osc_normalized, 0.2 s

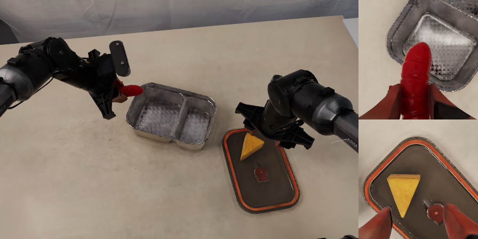R 271 -261 112, 14 -9 -99, -64 -77 -1, 53. L 416 64 135, 23 -42 -88, -97 -17 -17, 26. Camera -14 -24 717, 50 -6 -86, -13 -99 0

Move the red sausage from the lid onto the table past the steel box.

[0.000, 0.030, 0.003, 0.003, -0.003, -0.021, -0.08, 0.019, 0.124, -0.041, 0.006, 0.012, 0.026, 1.00]
